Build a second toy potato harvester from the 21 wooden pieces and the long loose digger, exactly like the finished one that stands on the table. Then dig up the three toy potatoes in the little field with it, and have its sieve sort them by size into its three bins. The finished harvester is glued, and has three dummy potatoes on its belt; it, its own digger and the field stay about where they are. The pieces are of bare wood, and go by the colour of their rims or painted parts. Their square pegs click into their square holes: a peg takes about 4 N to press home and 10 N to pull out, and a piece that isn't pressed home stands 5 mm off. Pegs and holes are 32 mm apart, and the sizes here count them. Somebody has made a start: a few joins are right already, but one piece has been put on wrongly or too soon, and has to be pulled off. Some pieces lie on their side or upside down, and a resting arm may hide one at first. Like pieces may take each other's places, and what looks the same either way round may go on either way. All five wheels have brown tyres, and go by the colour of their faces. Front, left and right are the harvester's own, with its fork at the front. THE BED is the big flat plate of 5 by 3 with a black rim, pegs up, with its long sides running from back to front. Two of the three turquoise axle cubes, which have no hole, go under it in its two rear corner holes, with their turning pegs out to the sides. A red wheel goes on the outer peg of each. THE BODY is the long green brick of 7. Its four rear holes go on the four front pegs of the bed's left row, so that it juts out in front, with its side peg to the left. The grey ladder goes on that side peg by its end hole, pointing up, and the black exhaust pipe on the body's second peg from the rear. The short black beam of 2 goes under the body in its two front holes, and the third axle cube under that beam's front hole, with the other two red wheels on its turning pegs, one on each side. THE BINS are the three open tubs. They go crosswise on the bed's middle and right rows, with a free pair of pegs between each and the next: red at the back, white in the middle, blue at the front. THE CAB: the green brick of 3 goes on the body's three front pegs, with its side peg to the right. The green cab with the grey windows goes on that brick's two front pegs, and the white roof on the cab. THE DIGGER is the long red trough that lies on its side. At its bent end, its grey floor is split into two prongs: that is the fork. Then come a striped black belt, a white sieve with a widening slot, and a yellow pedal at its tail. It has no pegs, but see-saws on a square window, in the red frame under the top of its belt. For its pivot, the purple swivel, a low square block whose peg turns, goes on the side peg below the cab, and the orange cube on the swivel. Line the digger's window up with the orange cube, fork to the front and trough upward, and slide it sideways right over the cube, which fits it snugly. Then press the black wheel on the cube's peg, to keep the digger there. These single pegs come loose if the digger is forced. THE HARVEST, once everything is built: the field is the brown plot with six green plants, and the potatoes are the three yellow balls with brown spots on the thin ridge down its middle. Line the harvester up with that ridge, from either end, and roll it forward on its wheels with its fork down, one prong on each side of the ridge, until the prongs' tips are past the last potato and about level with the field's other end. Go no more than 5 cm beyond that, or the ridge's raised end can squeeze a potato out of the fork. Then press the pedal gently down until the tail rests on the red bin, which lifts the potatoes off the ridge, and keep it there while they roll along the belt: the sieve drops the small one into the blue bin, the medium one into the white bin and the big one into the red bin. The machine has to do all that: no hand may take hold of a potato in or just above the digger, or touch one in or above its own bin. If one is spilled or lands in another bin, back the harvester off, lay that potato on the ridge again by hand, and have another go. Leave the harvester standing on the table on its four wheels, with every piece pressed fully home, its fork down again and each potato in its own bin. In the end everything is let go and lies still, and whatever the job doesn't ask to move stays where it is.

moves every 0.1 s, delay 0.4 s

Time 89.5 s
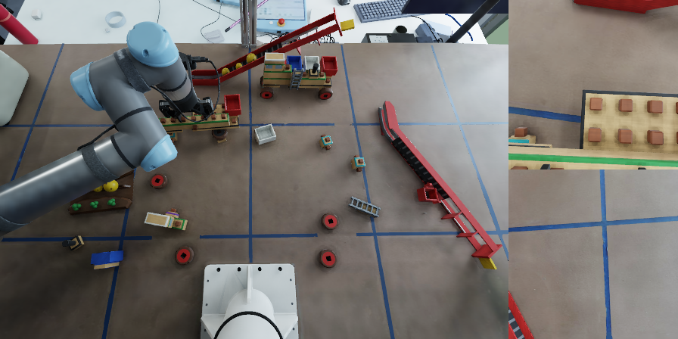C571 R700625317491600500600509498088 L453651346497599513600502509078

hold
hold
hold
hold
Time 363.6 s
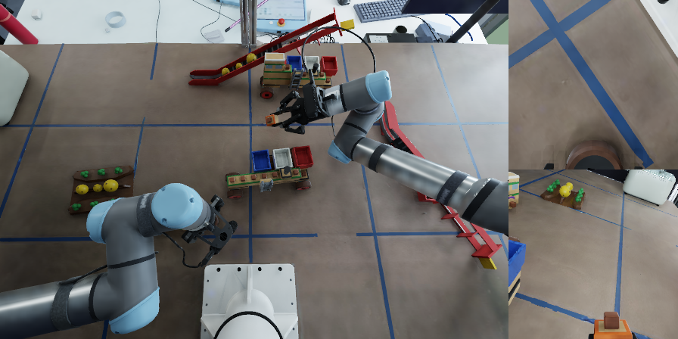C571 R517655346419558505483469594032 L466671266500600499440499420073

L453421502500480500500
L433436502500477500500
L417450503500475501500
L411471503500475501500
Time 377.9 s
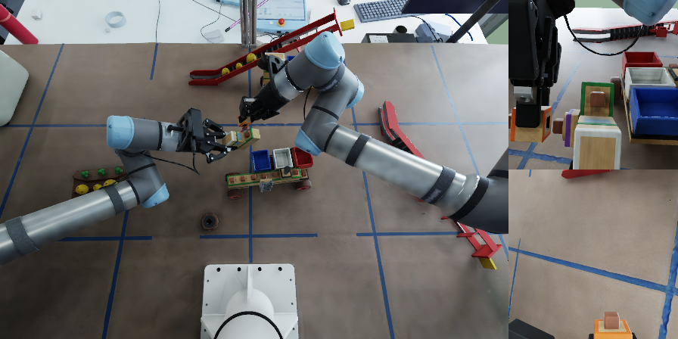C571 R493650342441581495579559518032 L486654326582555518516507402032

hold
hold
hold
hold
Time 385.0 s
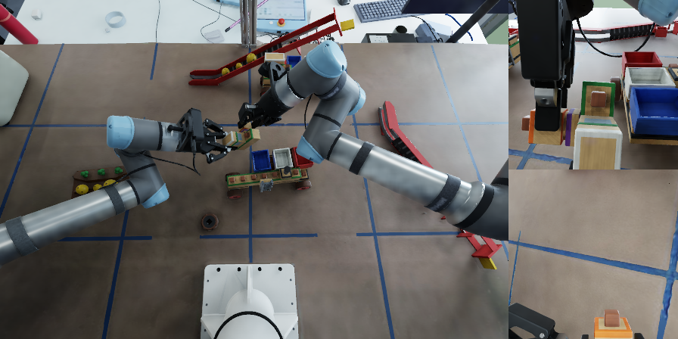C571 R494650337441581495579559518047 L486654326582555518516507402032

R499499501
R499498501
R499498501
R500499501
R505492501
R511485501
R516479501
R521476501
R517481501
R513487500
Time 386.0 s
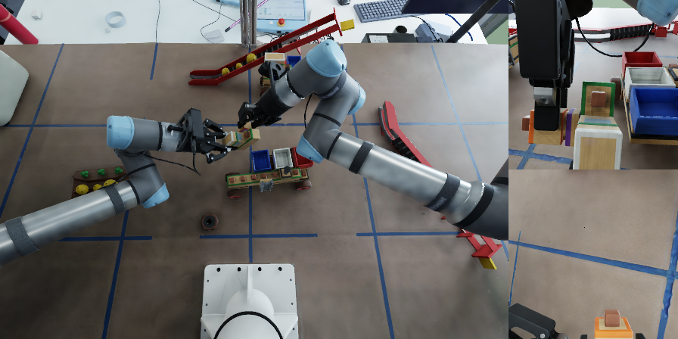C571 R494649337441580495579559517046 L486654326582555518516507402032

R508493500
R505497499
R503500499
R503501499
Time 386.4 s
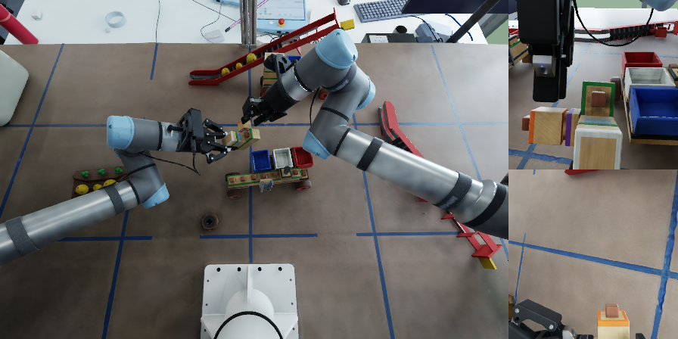C571 R498644338441580495579559517046 L486654326582555518516507402032

R502501499
R502501499
hold
hold
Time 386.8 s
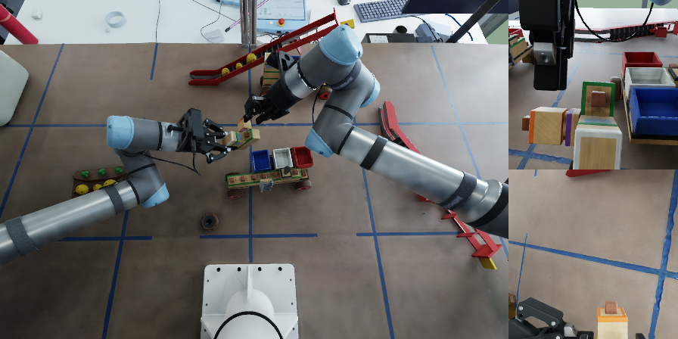C571 R499643338441581495579559517046 L486654326582555518516507402032

hold
hold
hold
R511490498500501499479
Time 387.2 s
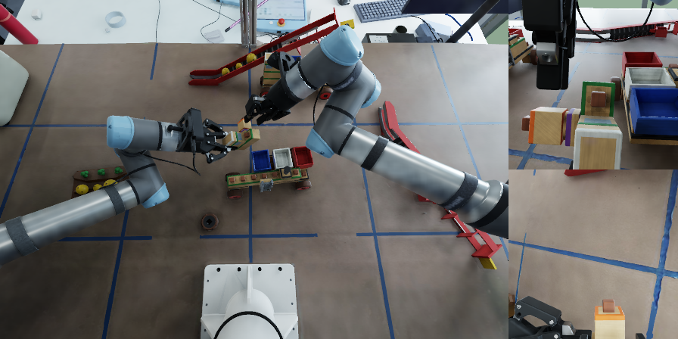C571 R499643338441581495579559517046 L486654326582555518516507402032

R523480496500501498479
R547473488500502496479
R567469480500502494490
R584472471499503492485 L500488498500500504490
R595476464499503490500 L499476496499500508490
R601482459498504489500 L499461492497500515490
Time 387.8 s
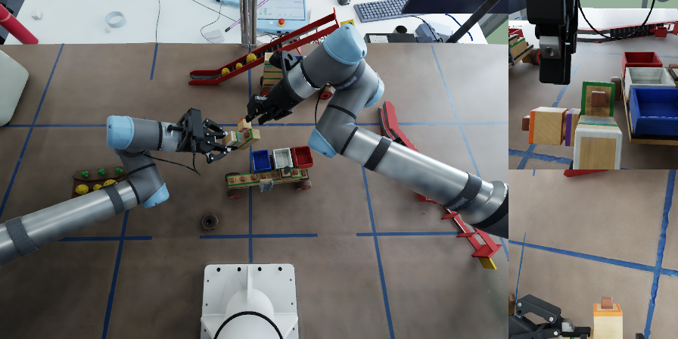C571 R502640337442581495580558517040 L486654326582555518516507402032

R605486457498504487500 L499449488496500521490
R606490455498505486500 L498444484494500526490
R607493455499505485500 L497441480493500529490
R607496455499506485500 L496443475493500532490
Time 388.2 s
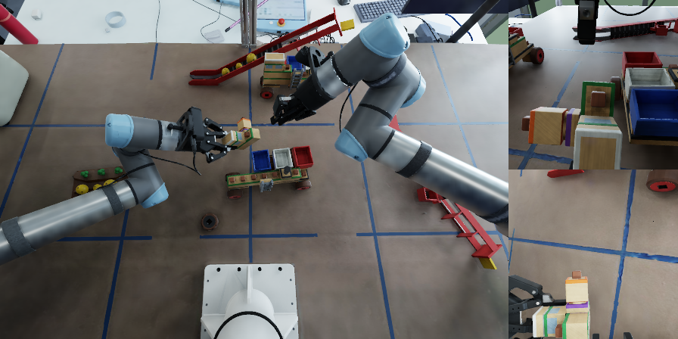C571 R523634330448585496584552515025 L486651326579559518516507402032

R608498455499506484500 L495446470493500533490
R608500455499506484500 L494454461492500534490
R608501455499506484500 L495459454492500535490
R608503455500506484500 L495473443492500537490
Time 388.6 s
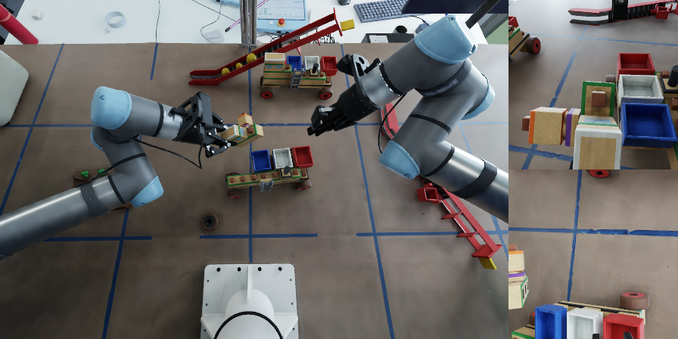C571 R548632320458591497590542511025 L486639323564575514515506401032

R607505455500506484500 L495486434492500538490
R607509455500506484500 L495503436492500536490
R607511455500506484500 L495517440493500533490
R606517455500506485500 L496523455494500526490
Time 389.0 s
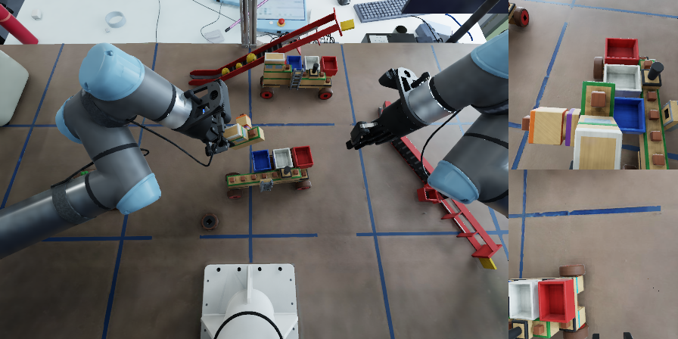C571 R574633309470595498595530506025 L485628314540591509514504401032

R605522456500506486500 L497526468496500519490
R600530458501505487500 L499524480497500513490
R595536459501504488500 L499523488498500510490
R581542465501503490500 L500516493498500506490
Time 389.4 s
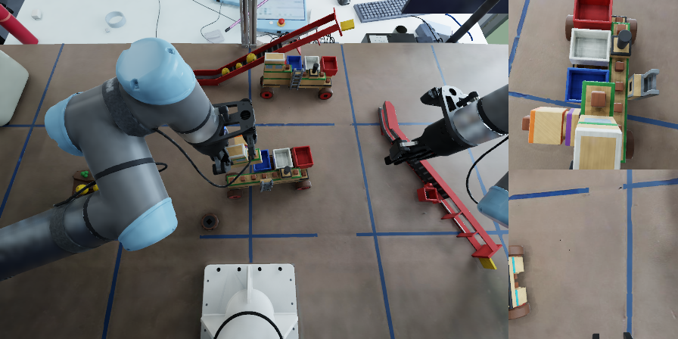C571 R600635299483598499598517500025 L484630300512599503514502401032

R570546470500503491500 L501511495499501504490
R552543478500502494500 L501506497
R537539484500502495500 L501503498
R524532490500501497500 L501502498
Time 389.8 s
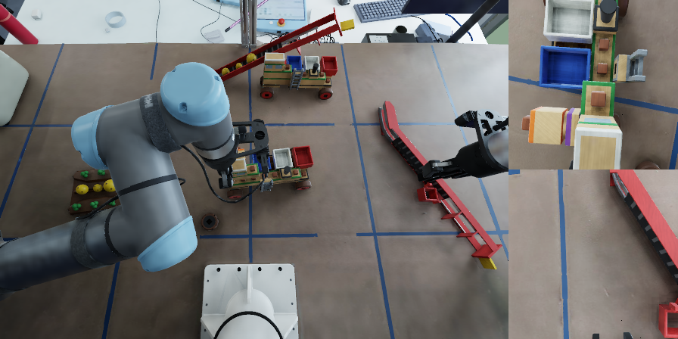C571 R624642289493600500600507497025 L484635295501600501514501401032

R515527493 L501501498
R508519496 L501501498
R505512498
R502507499
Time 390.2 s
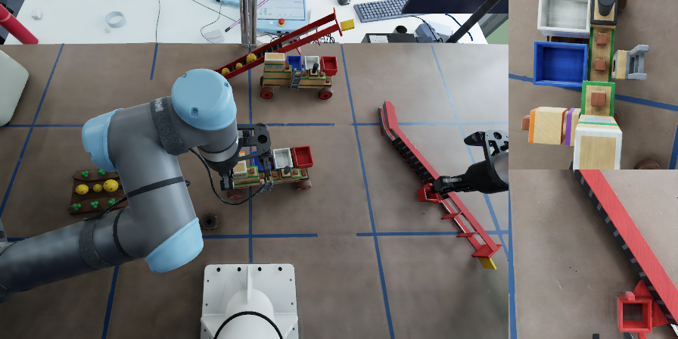C571 R636652284498600500600502495025 L484637295499600500514501401032

R501504499
R500502500
hold
hold
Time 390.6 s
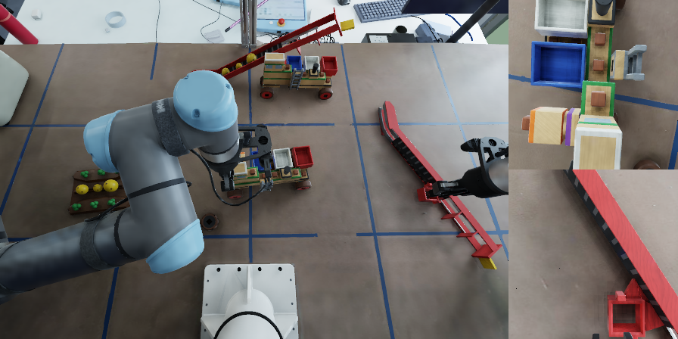C571 R638656283499600500600501495025 L484637295499600500513500401032

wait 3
L501504501
L501508502
L501508502
L501507501
L500505501
L500503500
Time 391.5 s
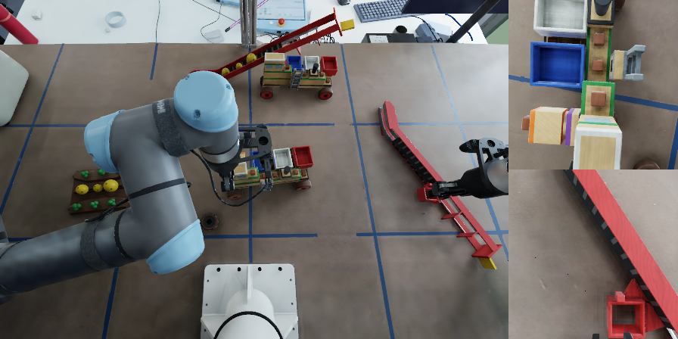C571 R638657283499600500600501495025 L484637295499600500513500401032

hold
hold
hold
hold
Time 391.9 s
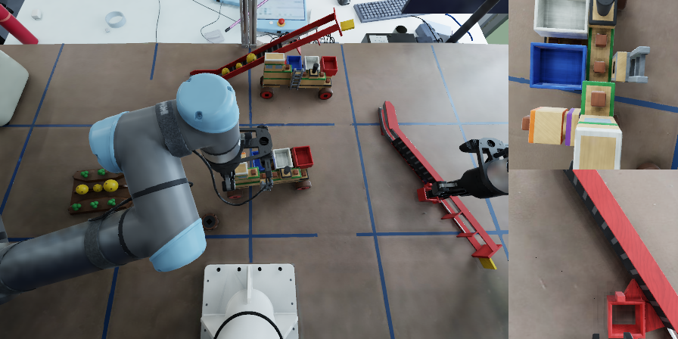C571 R638657283499600500600501495025 L484639295499600500513501401032

hold
L499500500500500499490
L499500499
hold
L500500499
L501500500
L501501500
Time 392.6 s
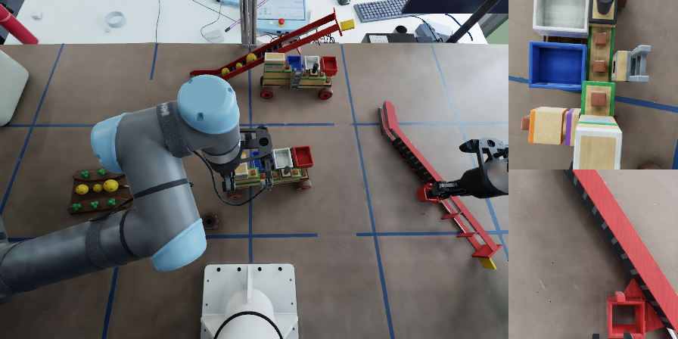C571 R638657283499600500600501495025 L484639295499600500513500401032

hold
L501502500
L500502500
L500503500
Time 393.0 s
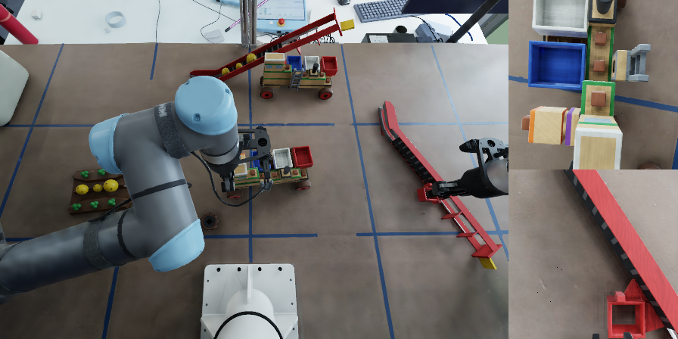C571 R638657283499600500600501495025 L484639295500600500513500401032

L500504500
L500504500
L500504500
L500504500
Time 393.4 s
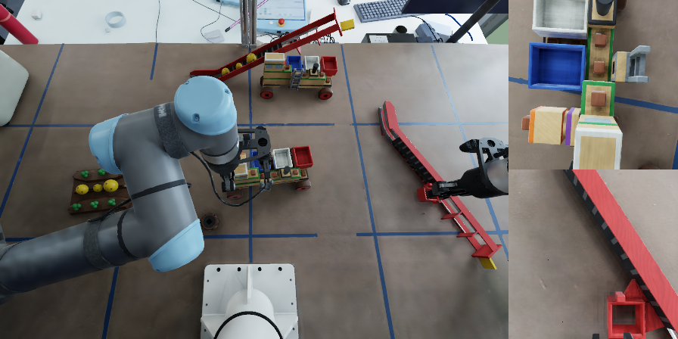C571 R638657283499600500600501495025 L484639295500600500513500401032

L500503500
L499503500
hold
hold
hold
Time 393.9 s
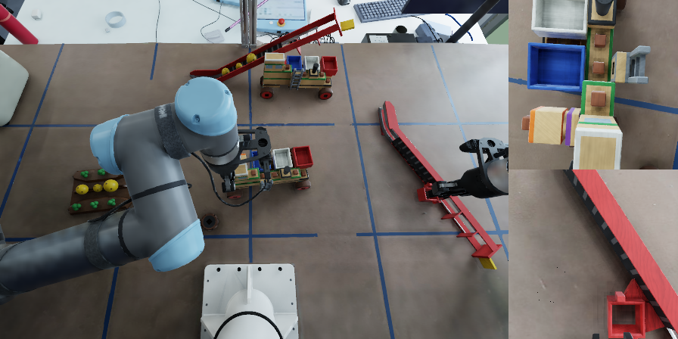C571 R638657283499600500600501495025 L484640295500600500513500401032

hold
hold
L500500500
L500501500
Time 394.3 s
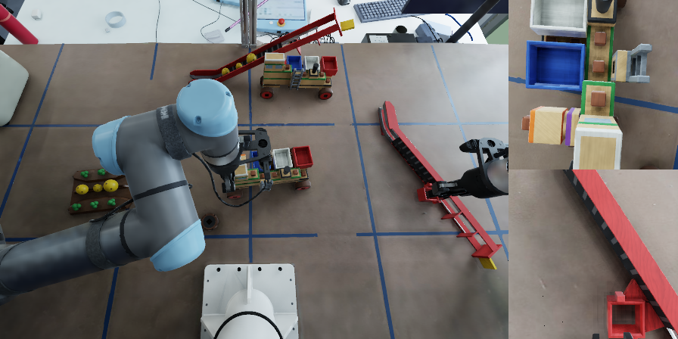C571 R638657283499600500600501495025 L484641295500600500513500401032

L500502500
L500502500
L500503500
L499504500
L499504500
L499504500
L499504500
L499505500
L498505499
L498504499
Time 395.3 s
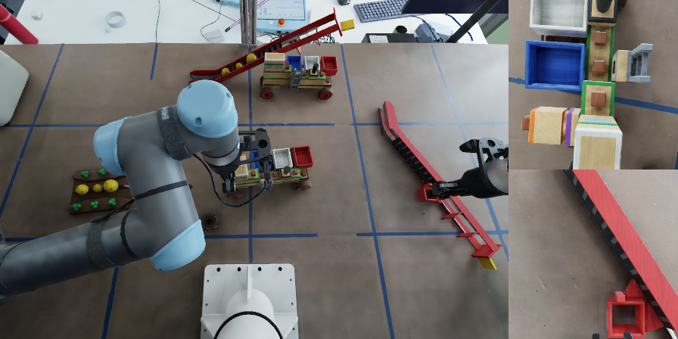C571 R638657283499600500600501495025 L484641295500600501513500401032

L498503499
L498503499
L498502499
L498502499
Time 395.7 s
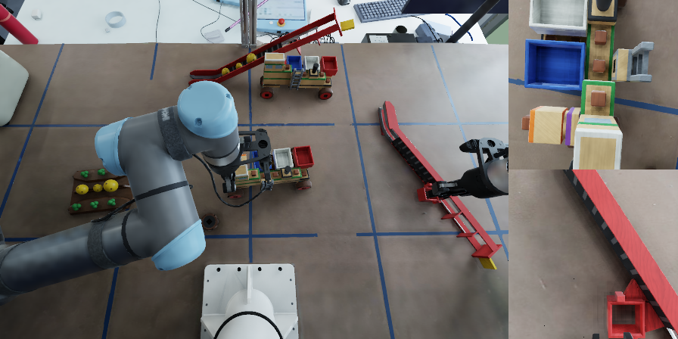C571 R638657283499600500600501495025 L485642295500600501513501401032

L498502499
L498502499
L498502499
L498503499
L498503499
L498503499
L498503499
L498503499
L498503499
L498503499
L498503499
L498503499
L498503499
L497504499
L497504499
L497504499
L497504499
L497504499
L497504499
L497504499
L497504499
L497504499
L497504499
L497504499
L497504499
L497504499
L497504499
L497504499
L497504499
L497504499
L497504499
L497504499
L497504499
L497503499
L498502499
L498502499499499501520
L498502499499499501520
L498502499499499501520
L498502499499500501520
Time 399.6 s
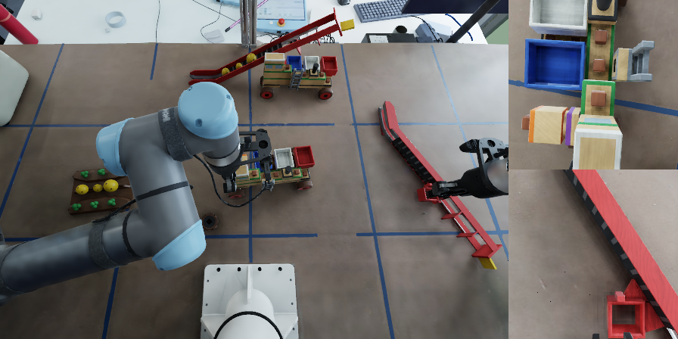C571 R638657283499600500600501495025 L485642295501600501513501401032

L498501499500500500518
hold
hold
hold
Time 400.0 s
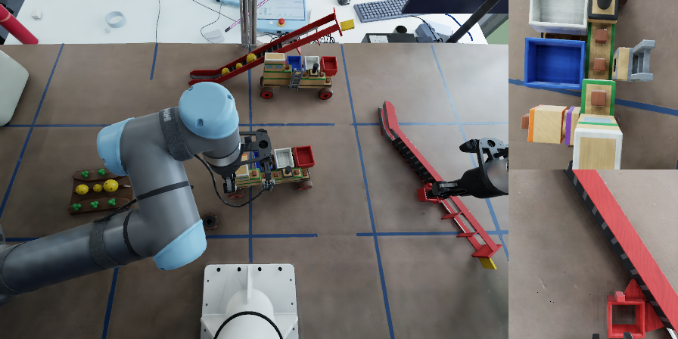C571 R638657283499600500600501495025 L485642295500600500514500401049

hold
hold
hold
hold
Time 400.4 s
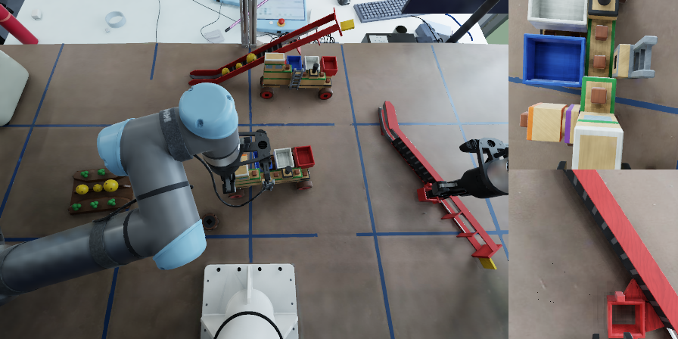C571 R638657283499600500600501495025 L484643295500600500514500401052

hold
L500490500
L500480501
L501469501
L502460502500501500500
L509449503500505500500
L516442504500510500500
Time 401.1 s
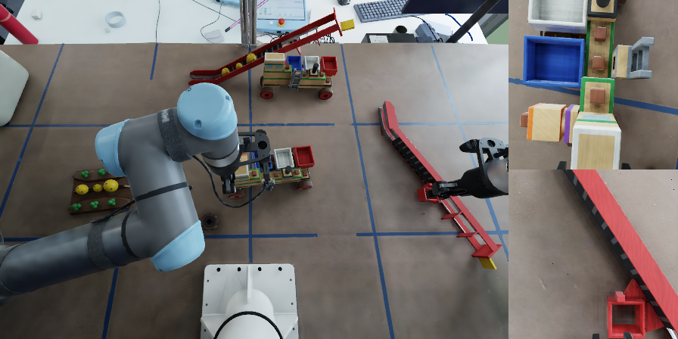C571 R638657283499600500600501495025 L484642294500600500513500401052

L525450505500512500500
L532460506500513500500
L526483505500510500460
L519502504499506500460
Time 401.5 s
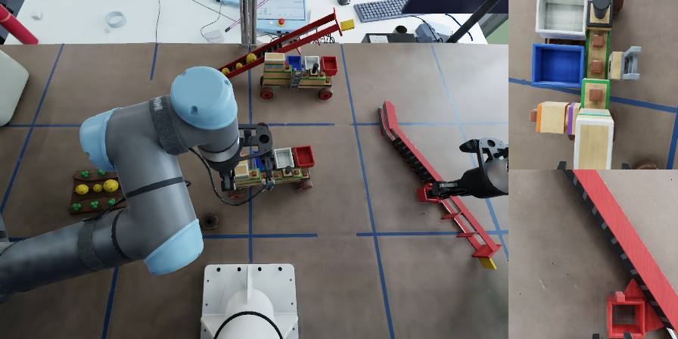C571 R638657283499600500600501495025 L486632295500600500511500401052

L510516504499503501460
L505522502
L503519501500501500460
L501514500500501500474
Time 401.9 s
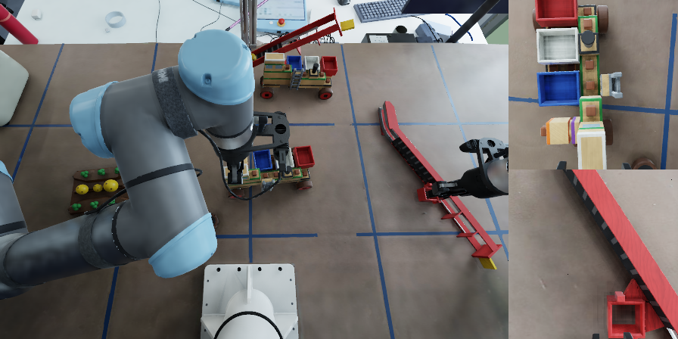C571 R638657283499600500600501495025 L491623295501600501502501400052

L500509501500500500488
L499506501500500501488
L499504501
L499503500
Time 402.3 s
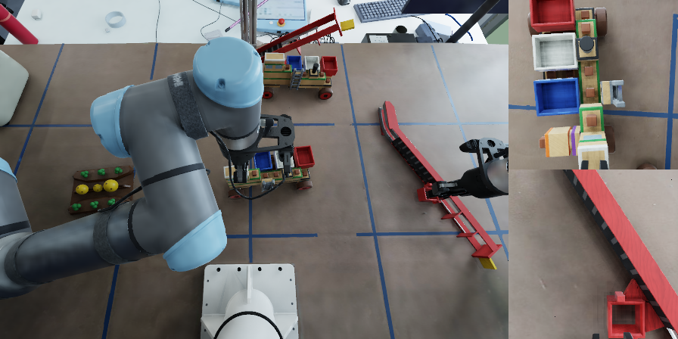C571 R638657283499600500600501495025 L494627296501600500500500400012

L499502500
hold
hold
hold
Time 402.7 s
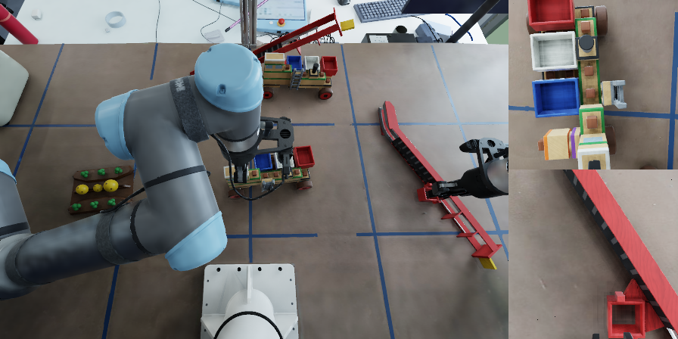C571 R638657283499600500600501495025 L493629296500600500500500400001

hold
L501500500
L501502500
L501502500
L501503500
L500503500
L500503500
L500503500
L499503500
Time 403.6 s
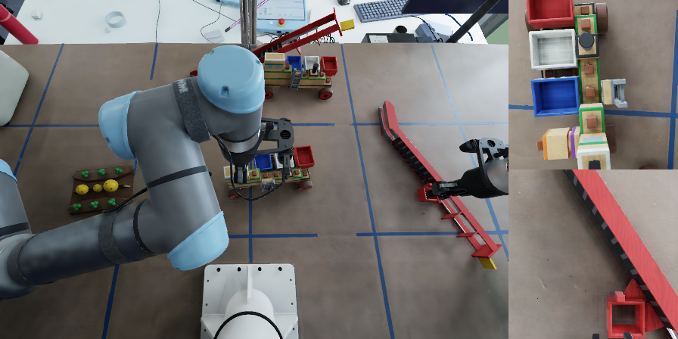C571 R638657283499600500600501495025 L493629296500600500500500400001

L499504500
L498504500
L498504500
L499504500
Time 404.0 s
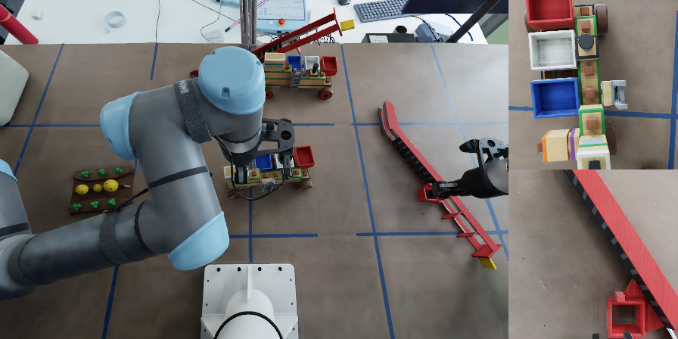C571 R638657283499600500600501495025 L494630296500600500500500400001

L499503500
L499503500
L499503500
L499503500
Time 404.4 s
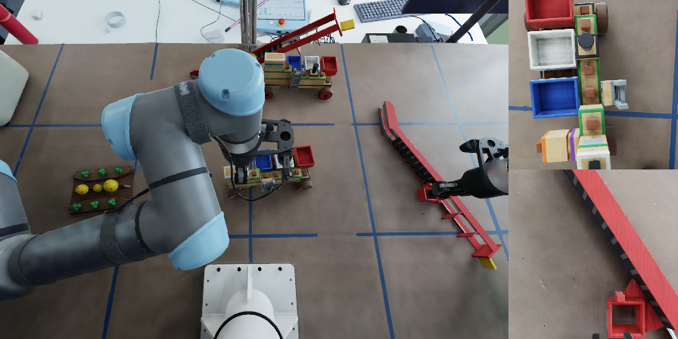C571 R638657283499600500600501495025 L494631296500600500500500400001

L499503500
L499503500
L499503500
L499504500
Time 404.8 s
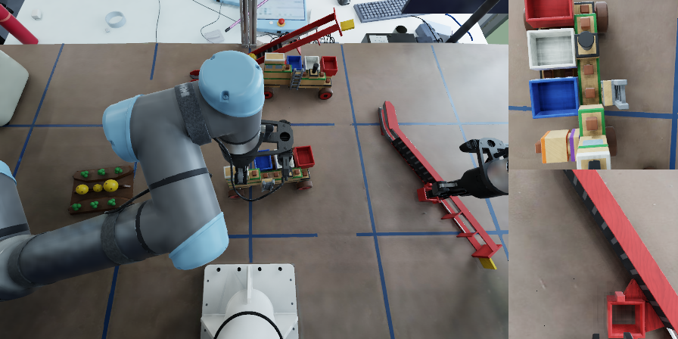C571 R638657283499600500600501495025 L493631296500600500500500400001

L499504500
L499503500
L499503499
L499502499
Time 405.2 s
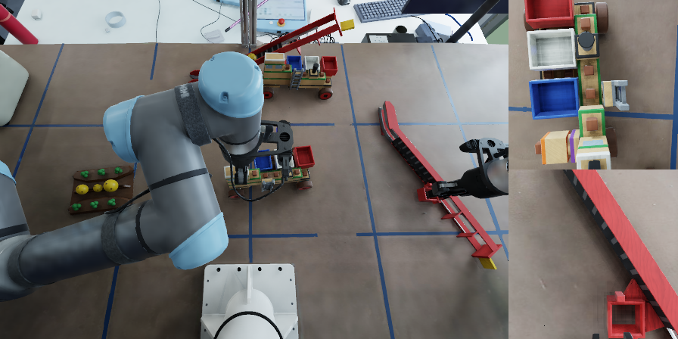C571 R638657283499600500600501495025 L494631296500600500500500400001

hold
hold
hold
hold
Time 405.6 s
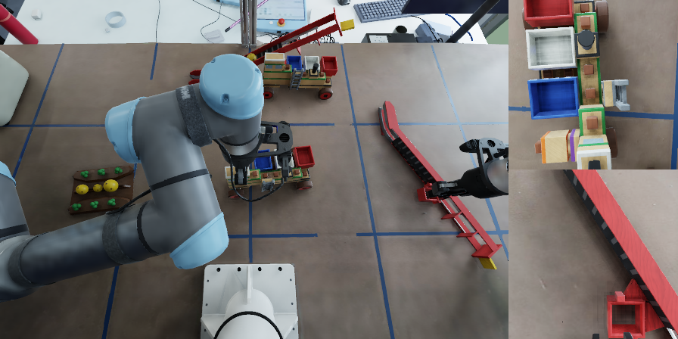C571 R638657283499600500600501495025 L494632296500600500500500400001

L499502500
L499502500
L499502500
L499502500
L499502499
L498502499
L498502499
L498502499
L498502499
L498492499
L498482499
L498469500
L500457500500499499500
L509442509500493499500
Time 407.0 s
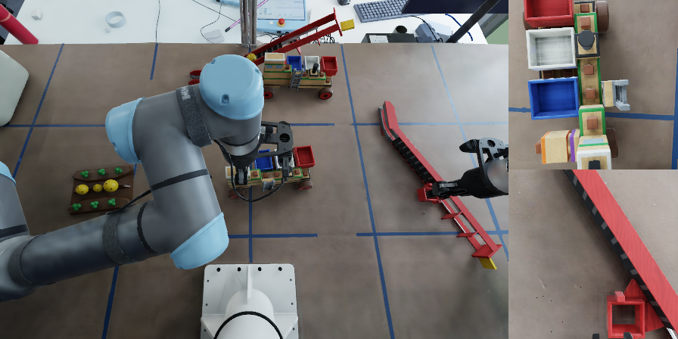C571 R638657283499600500600501495025 L494632296500600500500500400001

L516432515500488499500
L531453528500480499500
L543477539500474499500
L542517539500470500500
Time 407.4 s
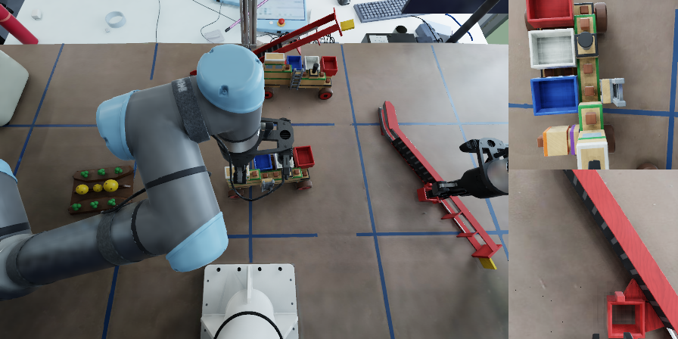C571 R638657283499600500600501495025 L493626296499600500501500400001

L538550536500468500500
L528568527500470500500
L520578520500472500500
L513575511500478500500
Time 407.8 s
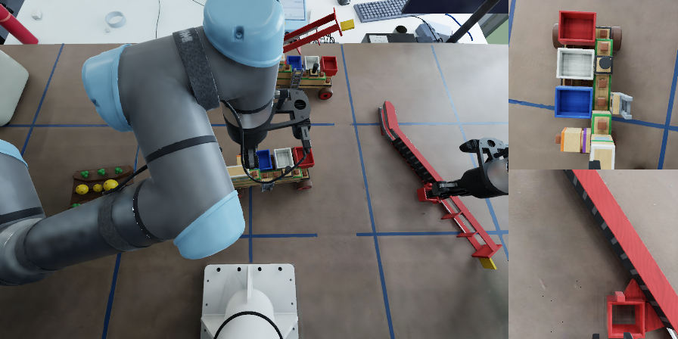C571 R638657283499600500600501495025 L501617303500600500518500402001

L508569507500483500500
L503558504500489500500
L501549502500493500500
L500539501500496500500
